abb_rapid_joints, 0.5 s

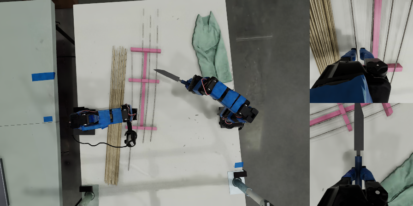R joints 40 -6 2 76 -76, 149 -133 110, 18 25 -95, 89 -45 6, 15. L joints -8 5 14 71 -9, 23 111 47, 1 -3 -100, -10 -99 3, 14. Camera 27 24 809, 6 -1 -100, -2 -100 1
T_ROB_R: MoveAbsJ [39.6,-5.6,2.5,75.9,-76.0], vmax, fine, tool0;
T_ROB_R: g_MoveTo 14.6;
T_ROB_L: MoveAbsJ [-7.7,4.7,13.9,70.5,-9.3], vmax, fine, tool0;
T_ROB_L: g_MoveTo 13.6;

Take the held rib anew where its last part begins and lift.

T_ROB_R: MoveAbsJ [39.7,-5.6,2.5,75.9,-76.0], vmax, fine, tool0;
T_ROB_R: g_MoveTo 0.0;
T_ROB_L: MoveAbsJ [-26.9,17.5,-3.9,76.5,-26.6], vmax, fine, tool0;
T_ROB_L: g_MoveTo 14.7;
